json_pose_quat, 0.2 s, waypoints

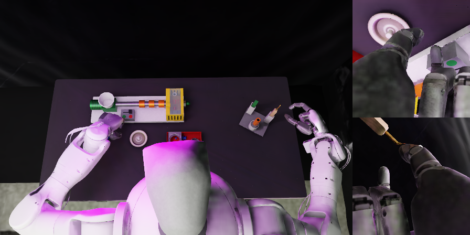R 433 -470 178, 52 72 -45, -82 58 -2, 29, tips -50 -75 200, -47 -111 199, -28 -77 98, -6 -78 91, 12 -85 82. L 410 257 70, 0 -2 -100, 100 -4 0, 21, tips -45 82 194, -45 110 194, -26 79 99, -6 81 93, 13 86 83. Camera 22 17 1262, 35 -1 -94, -3 -100 0
{"right": {"position": [0.433, -0.470, 0.178], "rotation": [0.468, -0.397, 0.754, 0.234], "gripper": 0.029, "thumb": [-0.050, -0.075, 0.200], "index": [-0.047, -0.111, 0.199], "middle": [-0.028, -0.077, 0.098], "ring": [-0.006, -0.078, 0.091], "little": [0.012, -0.085, 0.082]}, "left": {"position": [0.410, 0.257, 0.070], "rotation": [0.006, 0.720, 0.694, -0.008], "gripper": 0.021, "thumb": [-0.045, 0.082, 0.194], "index": [-0.045, 0.110, 0.194], "middle": [-0.026, 0.079, 0.099], "ring": [-0.006, 0.081, 0.093], "little": [0.013, 0.086, 0.083]}}

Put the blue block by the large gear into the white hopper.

{"right": {"rotation": [0.466, -0.398, 0.754, 0.236], "gripper": 0.030, "index": [-0.046, -0.110, 0.199]}, "left": {"position": [0.420, 0.296, 0.094], "rotation": [0.005, 0.719, 0.695, -0.006], "gripper": 0.023, "index": [-0.044, 0.109, 0.194], "little": [0.013, 0.087, 0.083]}}
